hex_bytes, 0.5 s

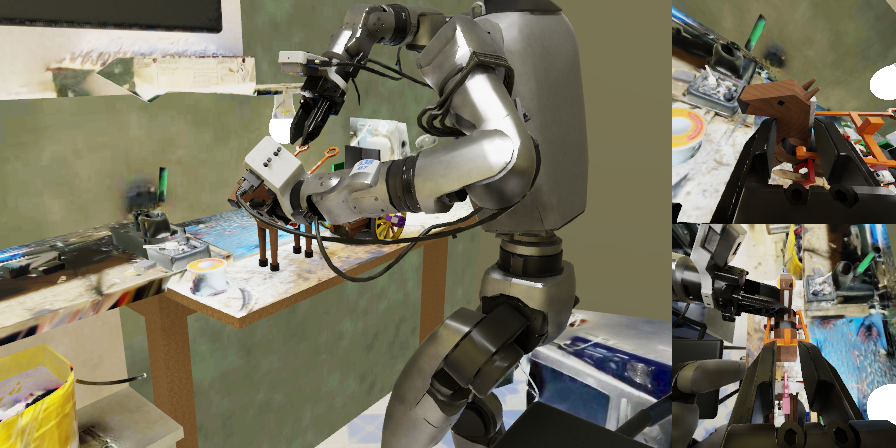R -53 112 816, -43 76 -48, -75 -1 67, 19. L -105 188 757, -64 17 75, 57 -56 61, 33. Camera 302, 0 29 96, 100 0 0

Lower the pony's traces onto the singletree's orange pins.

7E67FB8A37E47E47F5C11800800800800800800FFF
